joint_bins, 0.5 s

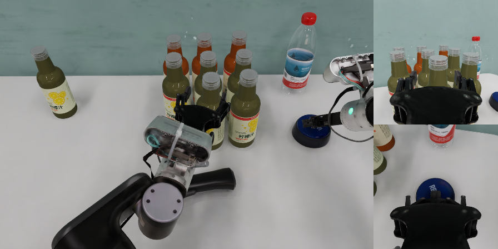R joints 42 46 -46 -85 76 46 -28, 586 -275 59, 64 7 -77, 11 -99 0, 0. L joints -22 15 52 -86 -14 2 28, 568 -12 170, 94 -34 2, -34 -94 0, 66. Camera 110 25 588, 68 0 -73, -4 -100 -4

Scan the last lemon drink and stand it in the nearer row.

128 128 128 128 128 128 128 0 143 154 113 109 120 125 132 255
